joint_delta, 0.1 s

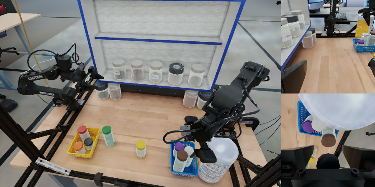R joints 52 97 86 -65 10 36, -266 -213 185, -7 29 -95, -97 -25 0, 65. L joints 5 9 23 -24 5 1, -1 239 257, -1 -98 -18, -100 1 1, 79. Camera -604 -89 740, 74 14 -66, 16 -99 -2

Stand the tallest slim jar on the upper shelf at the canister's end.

R499505478529502498498 L500500500500500500501
